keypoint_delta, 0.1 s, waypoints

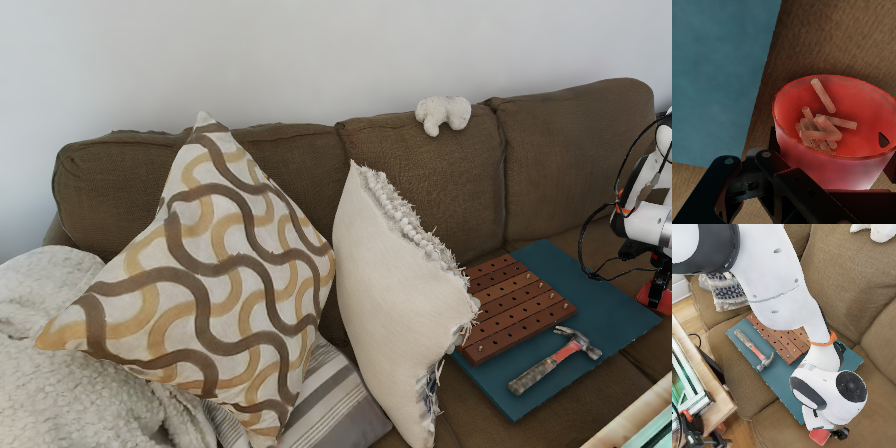R 936 831 809, 16 98 -14, 70 -1 72, 69. Camera 880, 3 60 80, 100 -5 0

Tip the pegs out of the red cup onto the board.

R500448485518501538461503482
